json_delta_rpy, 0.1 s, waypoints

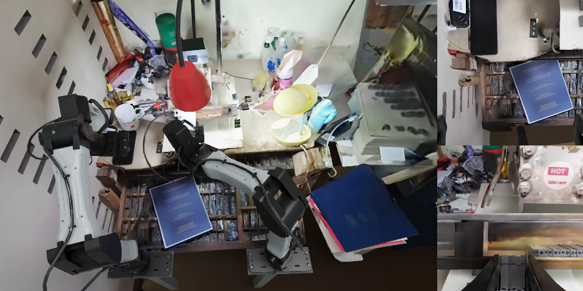R 409 59 144, 94 7 -32, 7 -100 -1, 21. L 278 277 198, 46 2 -89, 0 -100 -2, 98. Camera -152 -46 850, 54 1 -84, -2 -100 -2

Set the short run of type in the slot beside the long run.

{"right": {"position": {"x": 14.1, "y": 3.7, "z": 4.0}, "rotation": {"roll": 0.8, "pitch": -0.6, "yaw": 1.0}, "grip": 0.18}, "left": {"position": {"x": -0.1, "y": -0.1, "z": 0.1}}}
